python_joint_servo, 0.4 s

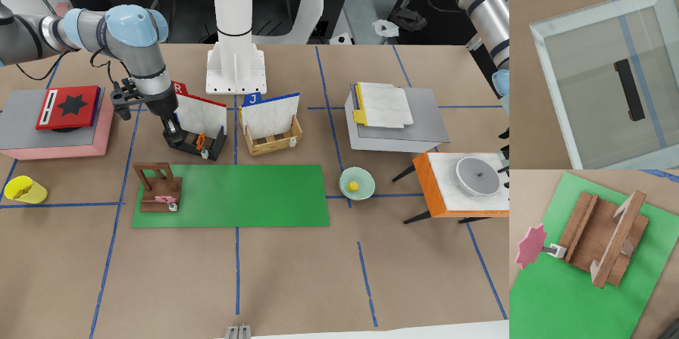R joints 39 -57 113 -102 107 130, 478 -168 217, 20 4 -98, -90 -39 -20, 31. L joints -89 -91 -84 -97 -137 -72, 500 855 187, -1 -1 -100, 94 -35 0, 48. Camera 853 14 801, -42 6 -91, 5 100 4
right.servo_j([0.680, -0.990, 1.977, -1.786, 1.865, 2.276])
right.gripper.move(0.031)
left.servo_j([-1.559, -1.595, -1.466, -1.687, -2.386, -1.251])
left.gripper.move(0.048)

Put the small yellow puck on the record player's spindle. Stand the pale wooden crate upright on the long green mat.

right.servo_j([0.548, -0.774, 1.845, -1.869, 1.895, 1.595])
right.gripper.move(0.030)
left.servo_j([-1.367, -1.424, -1.921, -1.611, -2.356, -1.017])
